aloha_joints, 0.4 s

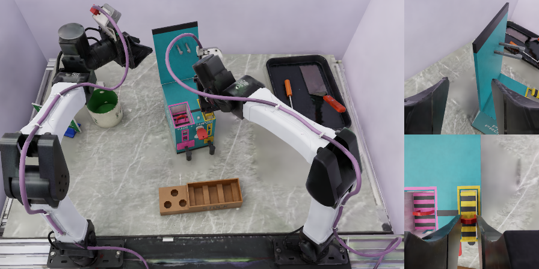R joints 42 104 94 -38 18 20, 381 -23 206, 68 20 -71, 27 -96 -1, 20. L joints -3 98 78 16 45 -8, 492 158 314, 66 -75 -5, -73 -65 21, 52. Camera -174 22 975, 50 -3 -87, -2 -100 3
[-0.058, 1.709, 1.356, 0.281, 0.790, -0.147, 0.57, 0.730, 1.814, 1.640, -0.662, 0.317, 0.341, 0.22]

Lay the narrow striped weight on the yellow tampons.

[-0.058, 1.709, 1.356, 0.278, 0.789, -0.147, 0.57, 0.737, 1.825, 1.618, -0.637, 0.327, 0.351, 0.00]
